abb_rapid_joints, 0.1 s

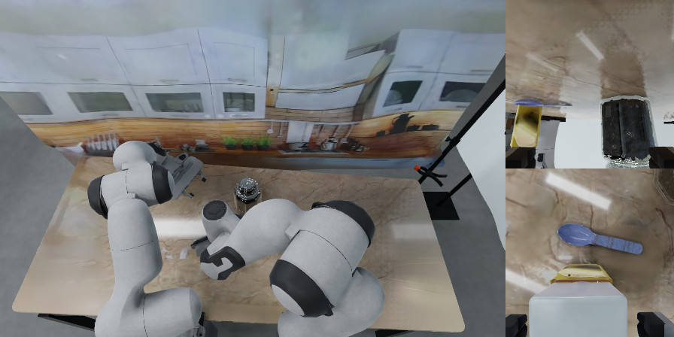R joints 21 0 27 -157 0 157 68, 263 70 135, 0 -1 -100, 42 -91 1, 78. L joints 12 52 2 -90 -44 81 19, 533 200 85, -47 -82 -34, 87 -50 0, 78. Camera -117 -39 1191, 56 0 -83, 0 -100 0
T_ROB_R: MoveAbsJ [20.9,0.2,27.1,-157.3,-0.4,157.0,68.4], vmax, fine, tool0;
T_ROB_R: g_MoveTo 78.0;
T_ROB_L: MoveAbsJ [12.1,51.9,2.0,-89.8,-44.3,81.5,18.8], vmax, fine, tool0;
T_ROB_L: g_MoveTo 78.0;

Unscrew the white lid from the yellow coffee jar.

T_ROB_R: MoveAbsJ [20.8,1.2,27.1,-157.4,-1.1,158.4,69.0], vmax, fine, tool0;
